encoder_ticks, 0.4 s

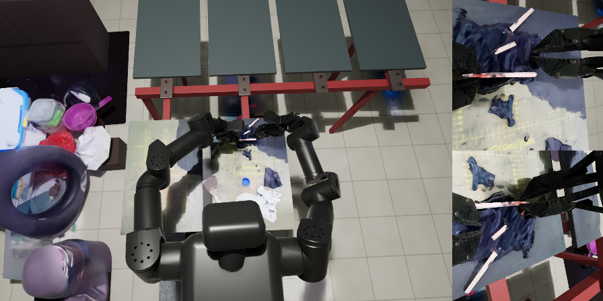R joints -42 -26 33 -58 9 13 71, 559 -170 70, 12 60 -79, 98 -20 0, 7. L joints -73 10 -98 -53 35 21 -44, 532 -70 58, 2 -50 -87, -100 6 -6, 6. Camera 63 14 1337, 31 -2 -95, -4 -100 1
1572,1754,2420,1388,2155,2193,2851,7,1220,2162,934,1439,2442,2285,1552,6

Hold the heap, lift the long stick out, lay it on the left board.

1572,1755,2422,1391,2160,2200,2848,9,1182,2241,957,1289,2449,2364,1556,0
